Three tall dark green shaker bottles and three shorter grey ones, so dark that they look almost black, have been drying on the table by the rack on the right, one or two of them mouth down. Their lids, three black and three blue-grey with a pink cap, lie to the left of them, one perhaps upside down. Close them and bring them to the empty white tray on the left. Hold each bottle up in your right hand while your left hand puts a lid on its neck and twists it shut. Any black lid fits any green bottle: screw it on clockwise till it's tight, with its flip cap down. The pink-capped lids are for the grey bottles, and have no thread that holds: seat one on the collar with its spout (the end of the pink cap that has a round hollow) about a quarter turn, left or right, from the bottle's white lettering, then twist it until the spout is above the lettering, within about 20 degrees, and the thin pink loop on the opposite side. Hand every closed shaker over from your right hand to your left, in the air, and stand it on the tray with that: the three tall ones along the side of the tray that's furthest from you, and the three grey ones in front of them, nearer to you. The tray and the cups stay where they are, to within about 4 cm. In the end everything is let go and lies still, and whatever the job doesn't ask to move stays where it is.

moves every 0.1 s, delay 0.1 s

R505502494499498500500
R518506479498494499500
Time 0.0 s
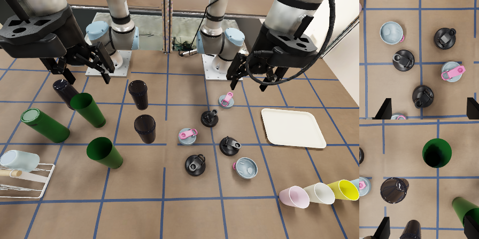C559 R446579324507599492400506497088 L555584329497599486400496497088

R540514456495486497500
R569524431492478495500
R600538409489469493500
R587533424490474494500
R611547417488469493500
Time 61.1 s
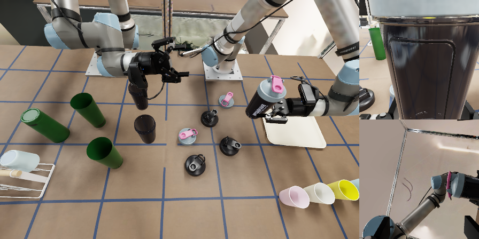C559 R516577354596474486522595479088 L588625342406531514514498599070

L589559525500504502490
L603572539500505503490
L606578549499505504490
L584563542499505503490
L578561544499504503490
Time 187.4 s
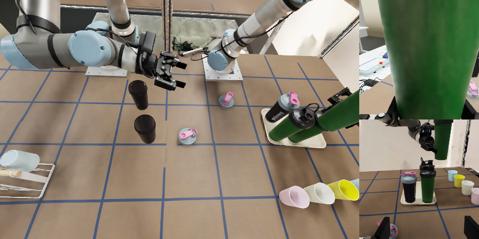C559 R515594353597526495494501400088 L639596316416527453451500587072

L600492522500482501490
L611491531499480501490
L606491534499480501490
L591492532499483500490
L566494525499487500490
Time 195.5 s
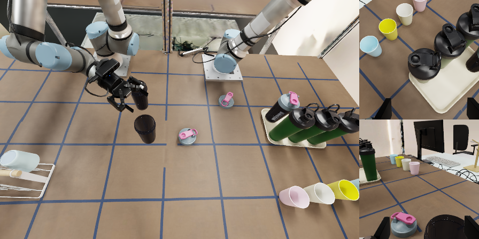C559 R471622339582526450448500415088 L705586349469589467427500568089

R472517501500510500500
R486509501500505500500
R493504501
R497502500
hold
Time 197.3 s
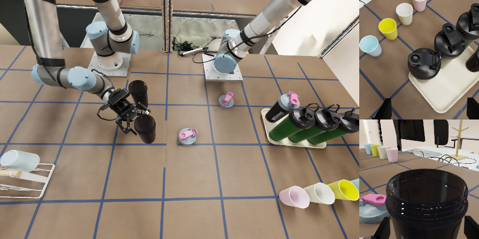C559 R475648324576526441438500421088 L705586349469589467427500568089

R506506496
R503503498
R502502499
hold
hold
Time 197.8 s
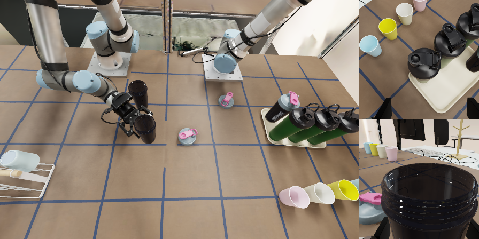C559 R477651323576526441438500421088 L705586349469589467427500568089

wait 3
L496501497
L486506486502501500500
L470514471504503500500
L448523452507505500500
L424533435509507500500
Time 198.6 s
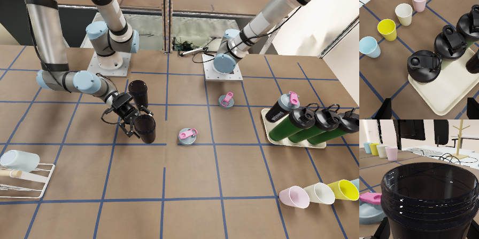C559 R477651323576526441438500421088 L702588346469590468428499569089

L399542421511509499500
L415534436509507499500
L395540432510508497500
L374546430511509495500
L395537445509508496500
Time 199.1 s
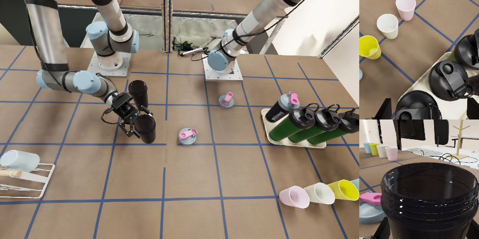C559 R477651323576526441438500421088 L677599325467592480433492574089

L370544443510509494500
L402533461508507495500
L374541460509508493500
L403531472506506495500
L372540473507507493500
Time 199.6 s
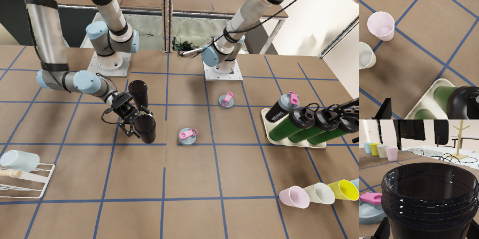C559 R477651323576526441438500421088 L643611309471595492439488578089

L400530482505505494500
L369539485505507492500
L399529492504506493500
L370537498504507491500
L400528501503505493500
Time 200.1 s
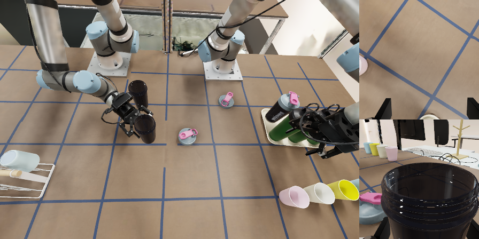C559 R477651323576526441438500421088 L608622303477597500443487581089

L374535510503507491500
L403527511502505493500
L381533521501506491500
L366537533500507490500
L391530530499506492500
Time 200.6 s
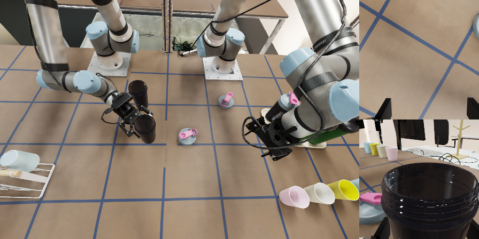C559 R477651323576526441438500421088 L574632304486599504447489584089

L383532540498506491500
L386532548498506492500
L411525540498505493500
L413524545497505494500
L422522545497504494500
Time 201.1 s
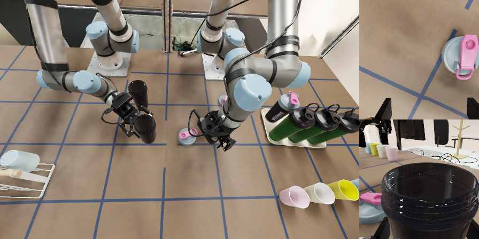C559 R477651323576526441438500421088 L540641315495600503452495587089

L431519543497504495500
L446515536497503496500
L464510525498502497500
L479505515
L489502508
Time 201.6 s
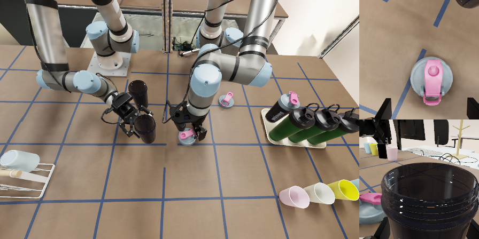C559 R477651323576526441438500421088 L521647326499600501455499589089

L495501504
L498500503
L499500502
hold
hold
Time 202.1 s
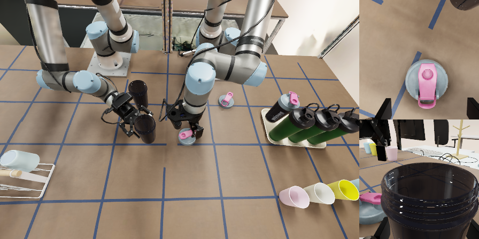C559 R477651323576526441438500421088 L519647328500600500455500589089

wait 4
L500519499
L499554500
L499572502
L499565503
L499547503
L499527503
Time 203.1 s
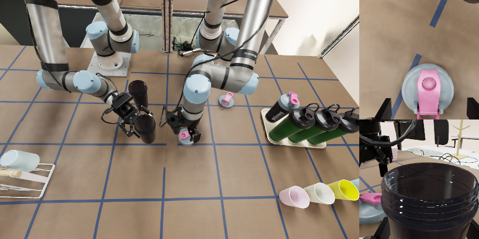C559 R477651323576526441438500421088 L519660328500600500455500589089

L500515502
L500507501
hold
L500497500
L500495499
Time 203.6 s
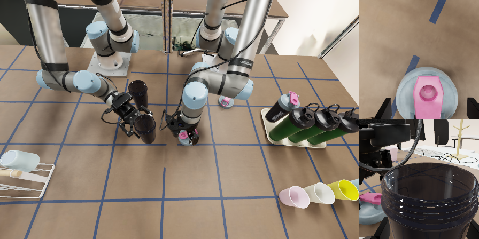C559 R477651323576526441438500421088 L519666328500600500455500589089

L500495499
L500495499
L500495498
L500496498
L500498499
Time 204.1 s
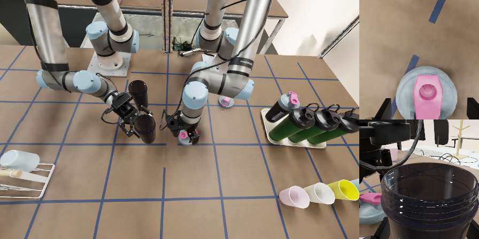C559 R477651323576526441438500421088 L519666329500600500455500589089

hold
hold
hold
hold
R500500500500500500460 L500501500500501500460
R500499500500500500460 L500501501500501500460
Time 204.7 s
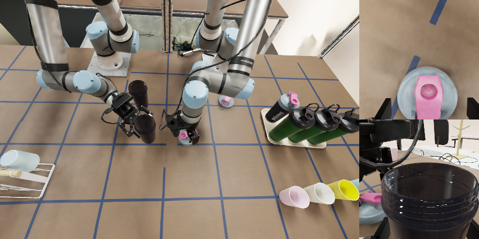C559 R477651323576526441438500421088 L519665328500600500455500589089

R500499500500500500460 L500501501501500500460
hold
R500499500500500500460 L500501501501500500460
R500499500500500500460 L500500500500500500460
R500499500500500500460 L500500499500500500460
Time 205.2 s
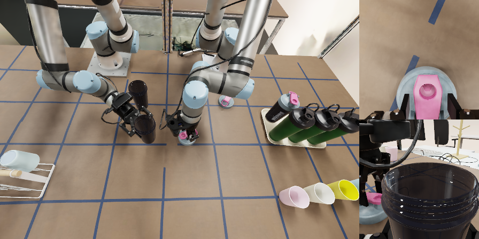C559 R477651323576526441438500421077 L519665329500600500456500590049

R500499500500500500460 L500500499500500500460
R500490500 L501483500500499500460
R500482500 L501466500500499500468
R500470500 L503444502500497500468
R500461500 L505425503499496500468
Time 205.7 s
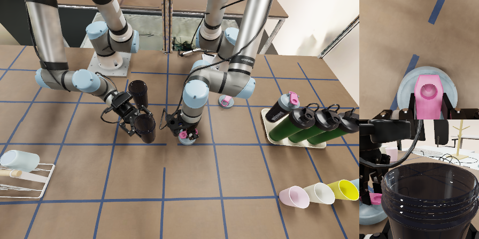C559 R477649323576526441438500421077 L519662329500600501455499589033

R500455500 L508414505499494500490
R500452500 L510408507499492500490
R500463500 L508428506499494500490
R500462500 L509426507499493500490
R500461500 L509424507500493500490
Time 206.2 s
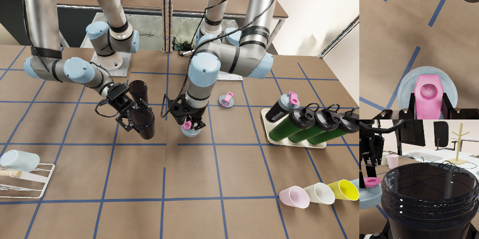C559 R477636323576526441438500421077 L521639330500600501450500587033

R500457500 L510417508500492500490
R500453500 L511410508500491500490
R500463500 L509429507499493500490
R500462500 L509427507499492500490
R500461500 L509425508499492500490
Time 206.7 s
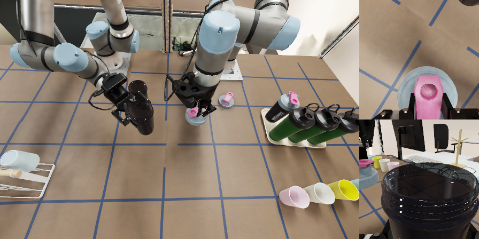C559 R477624323576526441438500421077 L524616332500600501443499582033

R500457500 L510417508499491500490
R500453500 L511411509500491500490
R499464500 L509429507500493500490
R499463500 L509428508500493500490
R500461500 L509425508499493500490
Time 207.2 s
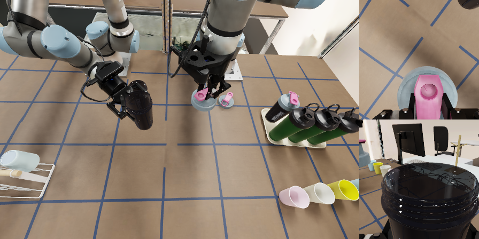C559 R477612323576526441438500421077 L527593334500600501436500577033

R500469500 L507440506499494500490
R500478500 L506456505499496500490
R500487500 L504474504
R500494500 L502486502
R500497499 L501492502
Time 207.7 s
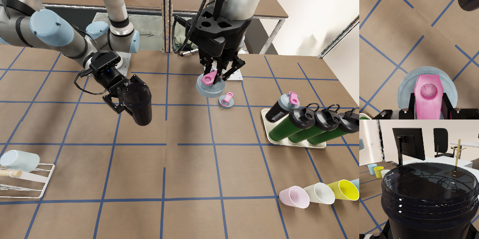C559 R477604323576526441438500421077 L529578335500600501432500574033

L501495501
L500497501
hold
hold
hold
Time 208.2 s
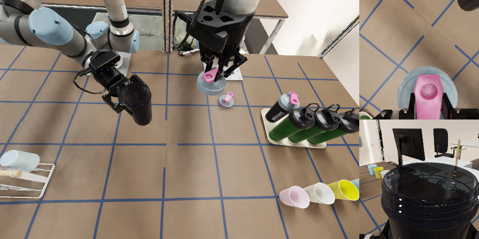C559 R477603323576526441438500421077 L529576335500600500432500573033

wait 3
R512502499500498500490
R546505497500492500490
R592510497500485500490
R635516503500479500490
R618514505500482500490
R628517514500481500490
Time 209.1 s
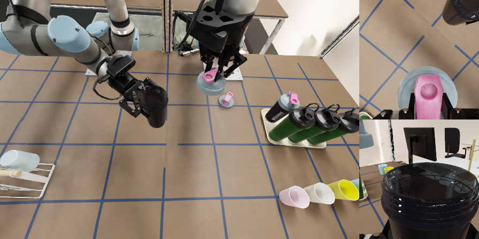C559 R495605322582526449447500415077 L529576335500600500432500574033

R608515518500485499490
R579511515500489499490
R551508511500493500490
R528504507499496500490
R514502503
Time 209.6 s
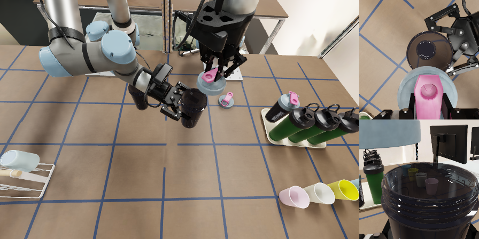C559 R524609326588526461460500408077 L529576335500600500432500574033

R506501502
R503500501
hold
hold
hold
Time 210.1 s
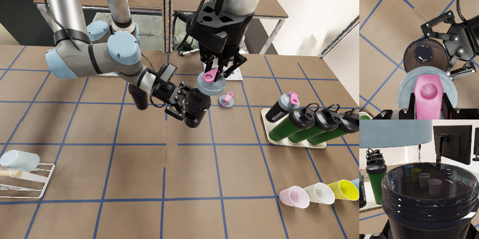C559 R527609327589526462461500408077 L529576336500600500432500574033

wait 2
L492506492
L475517478
L466523471499499500490
L469520474
L478514482
L487508490
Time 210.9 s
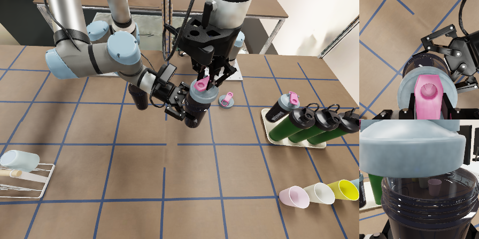C559 R527609327589526462461500408077 L523581330500600500432500573033

L493504495
L497502497
L498501498
hold
hold
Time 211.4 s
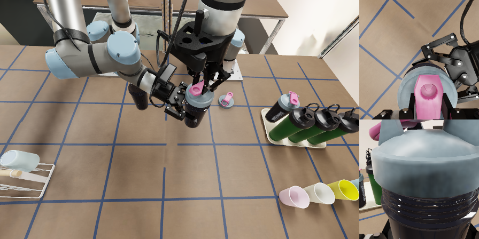C559 R527609327589526462461500408077 L520582328500600500432501573033

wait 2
L501501501
L501502501
L501503501
L501504501
L501503501
L501503501
L501503501
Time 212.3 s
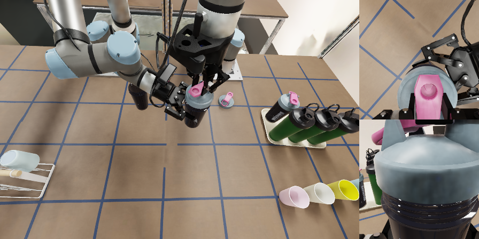C559 R527609327589526462461500408077 L520583328500600500432501573033

L501503501
L501503501
L501503501
L501503501
L501503501
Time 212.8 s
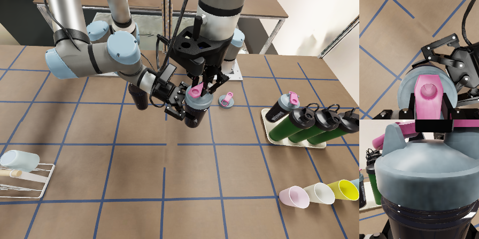C559 R527609327589526462461500408077 L520584328500600500432501573033

L501503501
L501504500
L501504500
L501503500
L501503501
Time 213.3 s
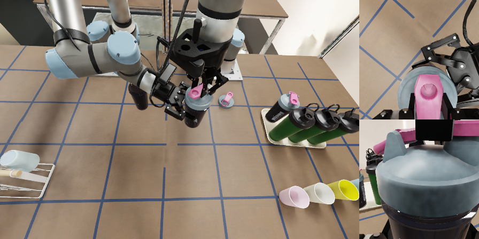C559 R527609327589526462461500408077 L520586328500600499432501573033

L501503501
L501504501
L501504501
L501504501
L501504501
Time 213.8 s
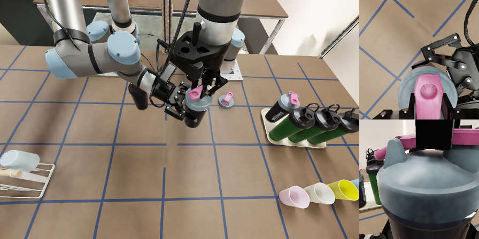C559 R527609327589526462461500408077 L520587328500600500432501573033

L501503501
L501503501
L501503501
L501504501
L500500500
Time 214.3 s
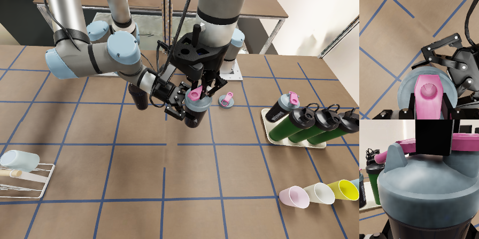C559 R527609327589526462461500408077 L520588328500600499432501573033

hold
hold
hold
hold
hold
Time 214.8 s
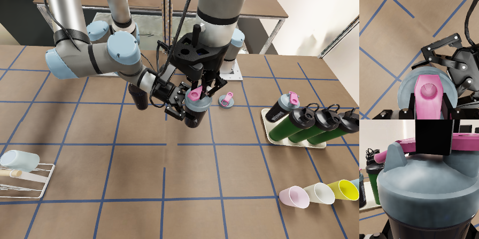C559 R527610327589526462461500408077 L520588328500600499432501573033

hold
L500500501500508500490
L499500501500516500490
L499500502500524500490
L499500502500529500490
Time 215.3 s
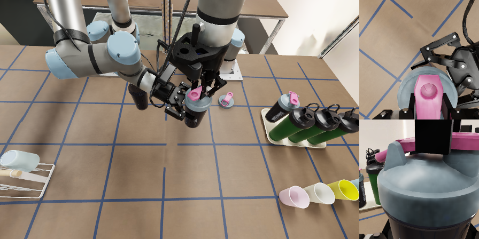C559 R527609327589526462461500408077 L520588328500600499436501577033

L498500503500532500490
L499500503500533500490
L499499503500534500490
L499499503499534500490
L499499504499534500490
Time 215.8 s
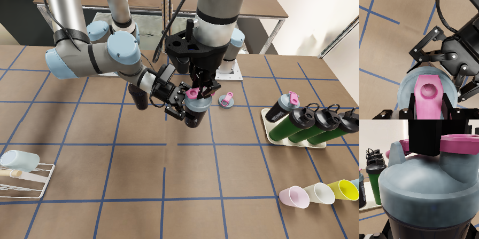C559 R527609327589526462461500408077 L520588328500600500464500593033

L499499504499534499490
L499500504500534499490
L500500503500534499490
L500500503500534500490
L500500504500534500490
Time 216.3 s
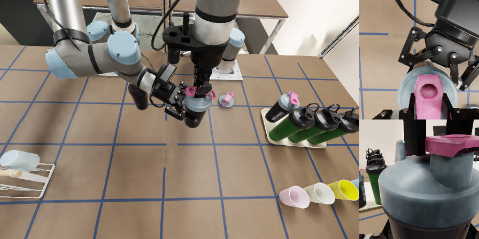C559 R527609327589526462461500408077 L519588329501600499498501600033

L501500504500534500490
L501499504500534500490
L501499503500534500490
L501499503500534500490
L501499503500534500490
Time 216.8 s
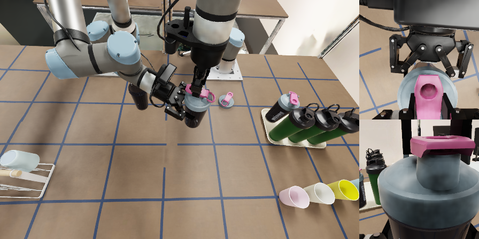C559 R527609327589526462461500408077 L519588330501600500533500594033

L502499503500534500490
L502500503499534500490
L502500502499534500490
L502500502499526500490
L501499501500518500490
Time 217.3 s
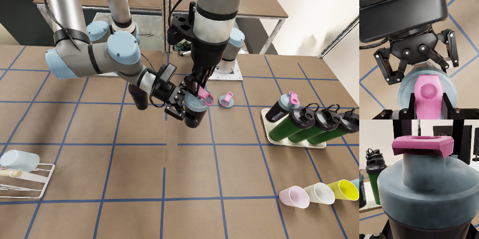C559 R527609327589526462461500408077 L519588330500600499564500577033

L501499501500510500490
L501499501500505500490
hold
L501499500500501500540
L501499500500500500540
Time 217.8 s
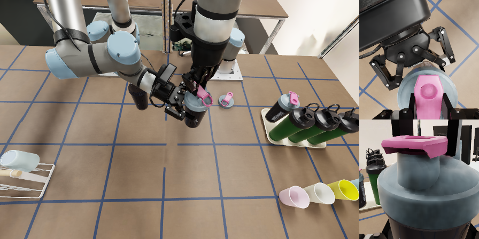C559 R527609327589526462461500408077 L520588331500600499573500568033

L501499500500500500540
L501499500500500500540
L506486498500500500540
L513474496500500500536
L521465493502500506520
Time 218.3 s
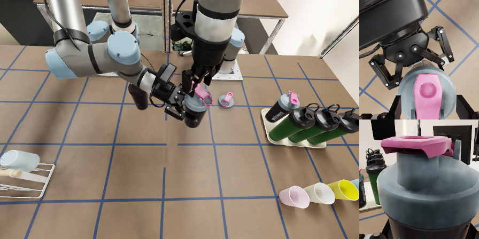C559 R527609327589526462461500408077 L520587330500600499573500568071

L528460490504500513516
L533461489506500520515
L536462488508499525506
L538464487509499528500
L539465487509499529500
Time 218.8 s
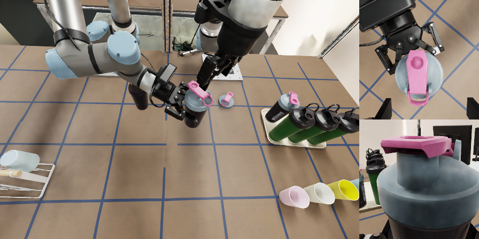C559 R527609327589526462461500408077 L529575328486599504573507568088

L539467486510500530500
L540469485510500530500
L530477488507500523500
L521485491505500516500
L512492494503499509500
